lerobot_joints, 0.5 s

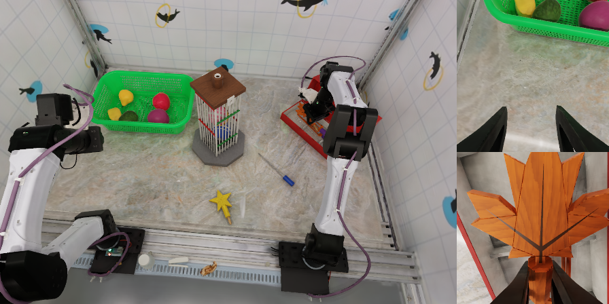R joints -4 141 125 -72 -3 -36, 488 -332 47, 6 4 -100, 53 -85 -1, 15. L joints 11 53 54 -58 -1 0, 231 356 199, 55 12 -83, 21 -98 0, 40. Camera -156 -47 829, 52 2 -85, 8 -100 2
{"right_j1.pos": -3.8, "right_j2.pos": 140.6, "right_j3.pos": 125.5, "right_j4.pos": -72.1, "right_j5.pos": -3.2, "right_j6.pos": -35.9, "right_grip.pos": 16, "left_j1.pos": 11.2, "left_j2.pos": 52.7, "left_j3.pos": 54.0, "left_j4.pos": -57.7, "left_j5.pos": -0.7, "left_j6.pos": 0.1, "left_grip.pos": 42}

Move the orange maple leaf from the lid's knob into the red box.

{"right_j1.pos": -3.8, "right_j2.pos": 140.6, "right_j3.pos": 125.3, "right_j4.pos": -72.7, "right_j5.pos": -3.2, "right_j6.pos": -35.9, "right_grip.pos": 9, "left_j1.pos": 11.2, "left_j2.pos": 52.7, "left_j3.pos": 54.0, "left_j4.pos": -57.7, "left_j5.pos": -0.7, "left_j6.pos": 0.1, "left_grip.pos": 42}
